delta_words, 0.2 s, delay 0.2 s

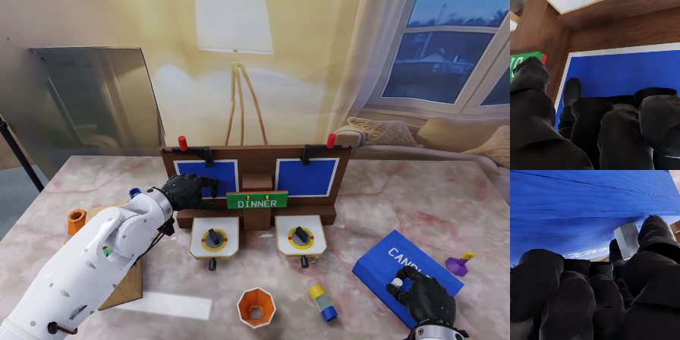R 334 643 284, -51 49 71, -81 0 -58, 15, tips -10 -135 177, -9 -164 178, -18 -134 104, -4 -136 98, 14 -135 95. L -104 556 455, 87 49 2, -2 0 100, 23, tips 12 137 194, 11 171 182, 1 131 108, 14 131 99, 30 132 94. Camera 723, 0 70 71, 100 0 0

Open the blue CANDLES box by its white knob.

R right 3 up 8 away 2 tipnear 2 tipleft 3 close 15t500500500 L right 0 tipaway 0 open 2t500500500i500500500
